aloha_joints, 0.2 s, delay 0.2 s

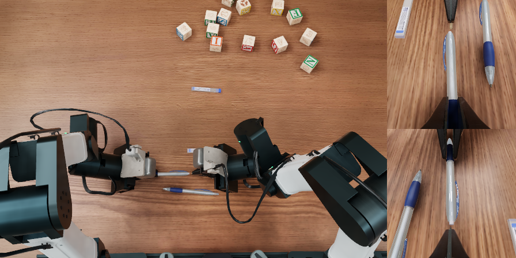R joints 36 109 30 31 -43 -37, 214 37 17, 0 83 -56, 100 -2 -2, 1. L joints 6 105 36 -32 52 103, 214 145 15, -2 -80 -60, -100 1 1, 10. Camera 30 54 898, 32 -1 -95, -1 -100 0
[0.108, 1.833, 0.633, -0.564, 0.903, 1.802, 0.11, 0.620, 1.898, 0.520, 0.533, -0.757, -0.644, 0.01]

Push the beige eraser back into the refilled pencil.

[0.108, 1.833, 0.633, -0.564, 0.903, 1.802, 0.08, 0.626, 1.906, 0.528, 0.542, -0.756, -0.634, 0.00]
